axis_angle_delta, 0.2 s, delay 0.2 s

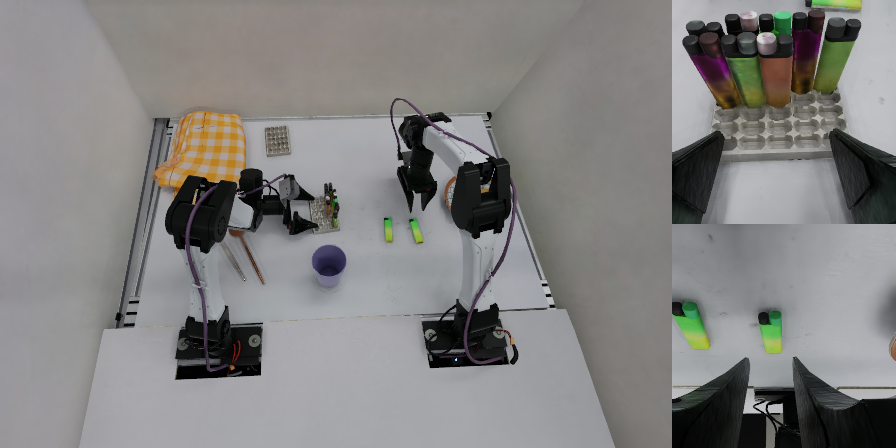R 348 -222 62, -18 -2 -98, 12 -99 0, 33. L 362 74 27, 10 -98 -17, -99 -10 0, 90. Camera -153 38 917, 47 -3 -88, -4 -100 2

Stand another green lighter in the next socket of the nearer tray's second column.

right position: -0.2 0.2 -2.1; rotation: 1.00 0.04 -0.01 0.5; gripper: 4.3
left position: -0.2 0.1 -0.9; rotation: 0.71 0.52 0.47 2.1; gripper: 9.0
